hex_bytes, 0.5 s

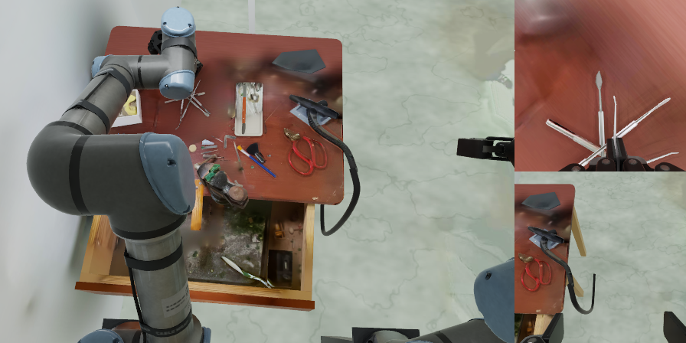R 388 586 282, 1 87 49, 100 1 -4, 88. L -217 979 665, -13 99 11, 70 1 72, 5. Camera 1012, 0 93 37, 100 0 0

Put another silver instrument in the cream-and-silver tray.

8008008008008008000003AD9B244B76B640E26FF5
